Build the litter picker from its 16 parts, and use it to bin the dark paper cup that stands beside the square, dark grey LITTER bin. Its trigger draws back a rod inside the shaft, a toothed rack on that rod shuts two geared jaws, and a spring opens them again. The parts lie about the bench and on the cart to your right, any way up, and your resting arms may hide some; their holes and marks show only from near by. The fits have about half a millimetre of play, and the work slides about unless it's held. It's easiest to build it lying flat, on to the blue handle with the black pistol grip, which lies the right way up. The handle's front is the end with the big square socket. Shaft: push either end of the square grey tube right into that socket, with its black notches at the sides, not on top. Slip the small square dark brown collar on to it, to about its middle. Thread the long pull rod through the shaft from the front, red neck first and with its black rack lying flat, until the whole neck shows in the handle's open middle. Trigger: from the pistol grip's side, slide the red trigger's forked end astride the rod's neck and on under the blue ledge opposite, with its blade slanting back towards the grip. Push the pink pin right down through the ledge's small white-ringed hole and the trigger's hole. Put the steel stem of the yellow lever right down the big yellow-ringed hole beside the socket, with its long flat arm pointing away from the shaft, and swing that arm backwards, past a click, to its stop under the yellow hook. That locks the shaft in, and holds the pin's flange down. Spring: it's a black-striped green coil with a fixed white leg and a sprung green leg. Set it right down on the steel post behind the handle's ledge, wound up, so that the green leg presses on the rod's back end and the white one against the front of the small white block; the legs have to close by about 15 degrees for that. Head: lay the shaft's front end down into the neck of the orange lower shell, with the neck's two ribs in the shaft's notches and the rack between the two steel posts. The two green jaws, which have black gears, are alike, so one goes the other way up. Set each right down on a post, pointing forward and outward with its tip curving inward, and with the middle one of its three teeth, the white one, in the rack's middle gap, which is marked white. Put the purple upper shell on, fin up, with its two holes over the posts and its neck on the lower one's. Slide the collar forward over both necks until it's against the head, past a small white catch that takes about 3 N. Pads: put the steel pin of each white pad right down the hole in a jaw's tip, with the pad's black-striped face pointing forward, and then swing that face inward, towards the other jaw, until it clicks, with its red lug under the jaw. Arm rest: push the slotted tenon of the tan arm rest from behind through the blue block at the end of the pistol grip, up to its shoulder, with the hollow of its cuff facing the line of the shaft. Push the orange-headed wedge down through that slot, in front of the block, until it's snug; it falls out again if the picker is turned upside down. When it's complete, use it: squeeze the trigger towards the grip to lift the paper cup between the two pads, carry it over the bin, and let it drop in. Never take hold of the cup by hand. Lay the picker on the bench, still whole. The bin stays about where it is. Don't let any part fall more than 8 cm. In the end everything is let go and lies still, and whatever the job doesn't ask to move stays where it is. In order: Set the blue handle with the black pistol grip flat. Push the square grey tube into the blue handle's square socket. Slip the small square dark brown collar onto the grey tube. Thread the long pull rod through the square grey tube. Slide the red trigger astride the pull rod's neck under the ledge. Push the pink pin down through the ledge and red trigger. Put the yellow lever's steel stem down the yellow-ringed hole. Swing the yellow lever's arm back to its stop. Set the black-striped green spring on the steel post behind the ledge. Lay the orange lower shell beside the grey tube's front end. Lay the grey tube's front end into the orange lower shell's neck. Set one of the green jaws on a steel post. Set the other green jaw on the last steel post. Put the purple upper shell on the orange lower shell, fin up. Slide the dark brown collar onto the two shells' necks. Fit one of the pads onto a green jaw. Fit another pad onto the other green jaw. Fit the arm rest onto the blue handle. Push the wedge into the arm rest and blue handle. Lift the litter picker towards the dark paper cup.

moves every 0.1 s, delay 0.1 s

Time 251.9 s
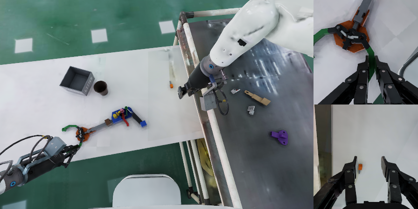C572 R539658314490599503406492466041e588534283 L416693259531587538578500437010e387558186

L501506500
L501506500
L501505500
L501505500
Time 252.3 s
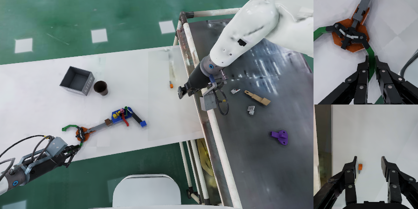C572 R539658314490599503406492466041e588534283 L416695259531587538578500437010e389560187

L501504500
L501503500
L501502500
hold
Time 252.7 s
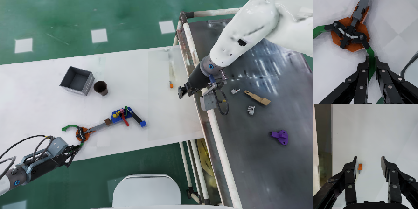C572 R539658314490599503406492466041e588534283 L416697259531587538578500437010e389562187

hold
hold
L501500500500501500514
L501500500500501500508
L501500499500500500506
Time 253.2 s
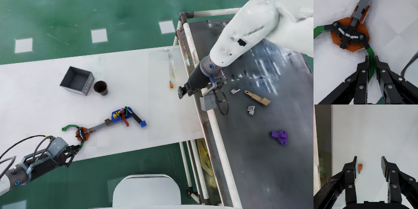C572 R539658314490599503406492466041e588534283 L416697260531587538578500437014e389562187

hold
hold
hold
hold
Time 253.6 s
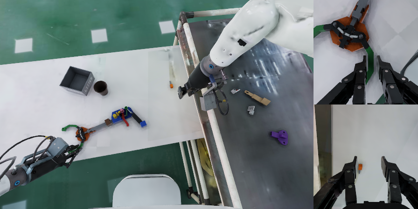C572 R539658314490599503406492466041e588534283 L416697259531587538578500437017e389561187

R505494498500499499500 L499496499
R509488496499498498500 L497492497
R518480494497497496500 L493486495
R524476492497495495500 L490483495
R523477494498495495500 L491485495
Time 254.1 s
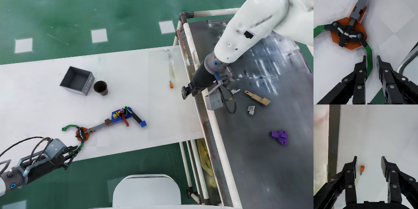C572 R543652312494600500407494463041e588531284 L416693257531587538578499437017e388558185

R527483491497494494500 L493489497
R532486489496493493500 L495491498
R533488488496494493500 L495492498
R533492488496493493506 L496495500
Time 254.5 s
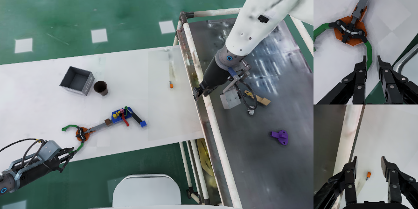C572 R554646308502600495411500454041e589525284 L414689255531587538578499437017e386554184

R535496487496492493506 L498498501
R536498487496492493505 L498499502
R537499487496492493500e502489499 L498500501
R537500486496492493500e501489500 L498500500
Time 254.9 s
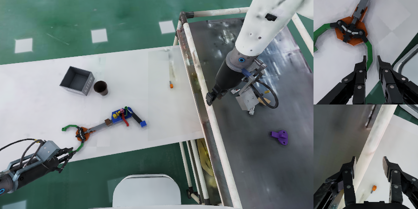C572 R568644303513599490417505444047e590523283 L414688255531587538578499437017e386553183

R533500489496493493500
R533503489496492494500
R535506487495492493500
R536508484495492493500
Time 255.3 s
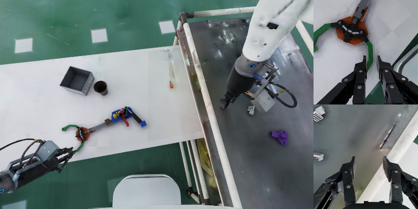C572 R581645298524596487425509434047e590521283 L414688255531587538578500437017e386553183

R522505490497495496500e498496501
R522506490497495496500e497496502
R526508493496493495500
R532510489495492494500
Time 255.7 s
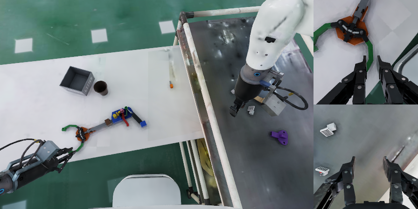C572 R592648294532593484432511427047e590521283 L414688255531587538578500437017e386553183

R521508491497495496500
R521508490497495496500
R527510489496493495500
R534512485494491494500
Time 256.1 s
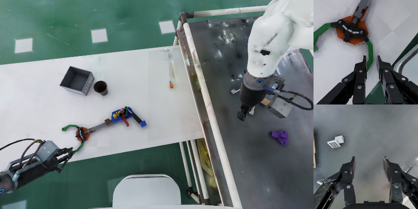C572 R601650291539591483439512422047e590524283 L414688255531587538578500437017e386553183

R521508490496494496500e498503501
R522508490497495496500e498503501
R526509491496493496500
R533511487494491495500
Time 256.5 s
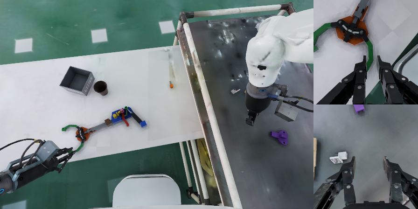C572 R613654287547586482449510415047e590527283 L414688255531587538578500437017e386553183

R522508490496495496500
R522508490497495496500
R528510489496492495500
R533511485494491495500
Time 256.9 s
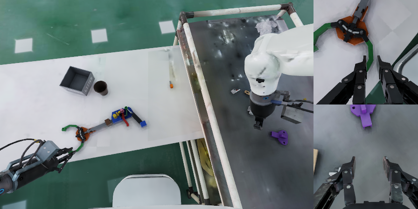C572 R624658283555582482458509410047e590531283 L414688255531587538578500437017e386553183

R521508489496494497500
R518507491497496497500
R518507491496495497500
R519507491496495497500
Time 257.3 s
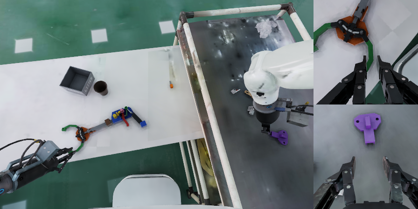C572 R633661279560578483466505406047e591536281 L414688255531587538578500437017e386553183

R515506493497496497500
R513505494497497498500
R510504495497497499500
R508503497498498499500
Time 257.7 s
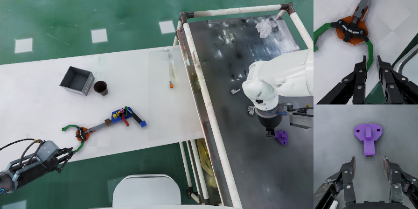C572 R639663277564575483472502404047e590539281 L414688255531587538578500437017e386553183

R508502496499498498500
R507502497499498498500
R506503496
R506503497498499499500
